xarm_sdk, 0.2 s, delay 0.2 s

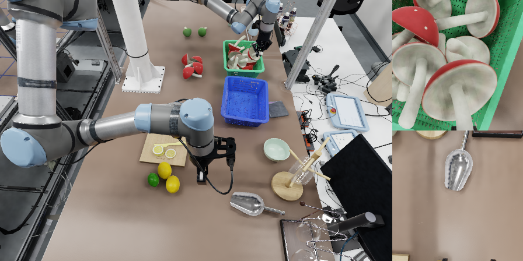R 434 -835 332, 10 -6 -99, -1 -100 5, 52. L 757 78 185, 0 -1 -100, 94 35 0, 20. Camera 420 -1130 1011, -3 57 -82, 100 6 1
right.set_servo_cartesian([434.4, -834.8, 332.1, 176.8, -5.5, -0.5])
right.set_gripper_position(503)
left.set_servo_cartesian([757.3, 77.8, 185.1, -179.9, 0.4, 110.5])
left.set_gripper_position(189)

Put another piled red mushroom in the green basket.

right.set_servo_cartesian([434.3, -834.7, 332.1, 176.9, -5.5, -0.6])
right.set_gripper_position(500)
left.set_servo_cartesian([759.7, 77.4, 152.2, -179.9, 0.3, 110.5])
left.set_gripper_position(0)
